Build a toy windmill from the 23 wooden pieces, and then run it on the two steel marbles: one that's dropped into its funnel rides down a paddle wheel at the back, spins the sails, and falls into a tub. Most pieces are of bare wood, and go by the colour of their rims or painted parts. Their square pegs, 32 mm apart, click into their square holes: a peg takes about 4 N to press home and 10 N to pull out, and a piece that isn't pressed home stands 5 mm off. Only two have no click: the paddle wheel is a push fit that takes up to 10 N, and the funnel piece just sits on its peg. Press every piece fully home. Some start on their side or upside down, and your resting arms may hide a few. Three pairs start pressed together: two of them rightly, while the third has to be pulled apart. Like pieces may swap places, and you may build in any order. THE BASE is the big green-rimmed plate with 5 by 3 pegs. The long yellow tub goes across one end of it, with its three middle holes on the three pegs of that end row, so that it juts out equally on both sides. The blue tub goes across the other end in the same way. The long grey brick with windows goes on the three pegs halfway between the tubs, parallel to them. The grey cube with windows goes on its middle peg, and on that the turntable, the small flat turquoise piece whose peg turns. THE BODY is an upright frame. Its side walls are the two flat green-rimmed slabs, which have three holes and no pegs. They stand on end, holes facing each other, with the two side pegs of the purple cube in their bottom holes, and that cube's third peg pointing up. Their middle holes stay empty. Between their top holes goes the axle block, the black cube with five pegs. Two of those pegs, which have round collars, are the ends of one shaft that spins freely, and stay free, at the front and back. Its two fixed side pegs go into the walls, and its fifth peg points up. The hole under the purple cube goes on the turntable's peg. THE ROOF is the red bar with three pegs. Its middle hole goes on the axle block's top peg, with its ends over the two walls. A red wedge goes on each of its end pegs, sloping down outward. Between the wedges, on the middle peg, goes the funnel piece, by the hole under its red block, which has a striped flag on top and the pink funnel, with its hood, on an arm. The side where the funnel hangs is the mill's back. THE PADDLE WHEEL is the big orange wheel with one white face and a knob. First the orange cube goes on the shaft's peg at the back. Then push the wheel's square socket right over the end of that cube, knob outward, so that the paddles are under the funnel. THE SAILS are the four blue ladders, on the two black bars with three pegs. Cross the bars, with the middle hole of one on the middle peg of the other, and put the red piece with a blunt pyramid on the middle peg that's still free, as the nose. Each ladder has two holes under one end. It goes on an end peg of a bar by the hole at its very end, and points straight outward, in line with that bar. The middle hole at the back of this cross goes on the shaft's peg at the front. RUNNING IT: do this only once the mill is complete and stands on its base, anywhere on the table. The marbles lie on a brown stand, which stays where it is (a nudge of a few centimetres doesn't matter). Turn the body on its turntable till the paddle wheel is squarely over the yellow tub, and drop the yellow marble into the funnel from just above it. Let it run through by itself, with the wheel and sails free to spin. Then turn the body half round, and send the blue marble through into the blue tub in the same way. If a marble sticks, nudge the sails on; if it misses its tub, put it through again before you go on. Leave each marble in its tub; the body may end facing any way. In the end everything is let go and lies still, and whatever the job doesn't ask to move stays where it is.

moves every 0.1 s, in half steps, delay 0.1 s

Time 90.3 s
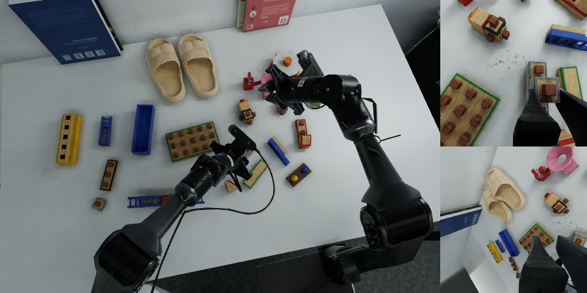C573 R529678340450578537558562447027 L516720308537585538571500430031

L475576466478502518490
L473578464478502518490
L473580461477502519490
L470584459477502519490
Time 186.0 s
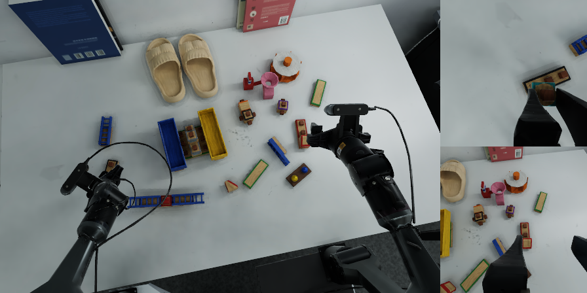C573 R568681317498573568600501501067 L416716290458585533555495583030

L556480560499522501490
L557480559499522501490
L561482554499522501490
L563484553499522501490
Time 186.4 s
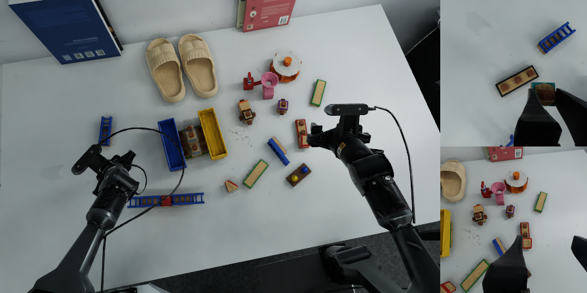C573 R568681317498573568600501501067 L423712300462584538563494577030

L564486552499522501490
L570488549499524501490
L572490546499526501490
L574490544497526500490
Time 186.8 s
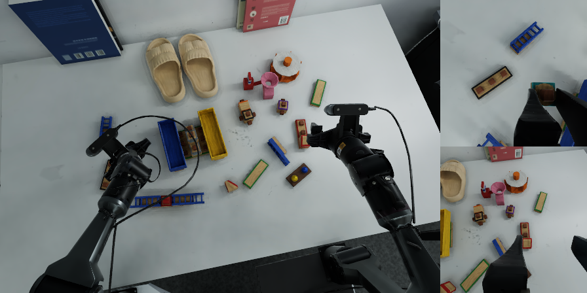C573 R568681317498573568600501501067 L435707310467584544573493568030

L576492541496526502490
L581492537496526502490
L580494534497526503490
L585498530496526502490
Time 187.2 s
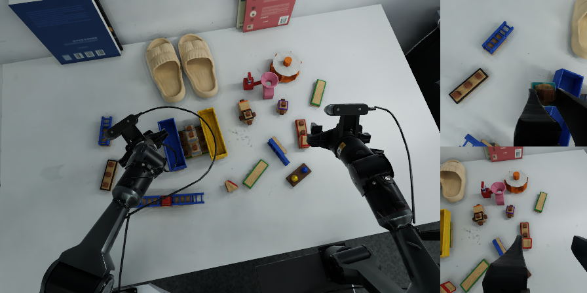C573 R568681317498573568600501501067 L447704317473584548582494557030

L587500527496526502490
L586500522496526502490
L587502518496528502490
L583504514496526502490
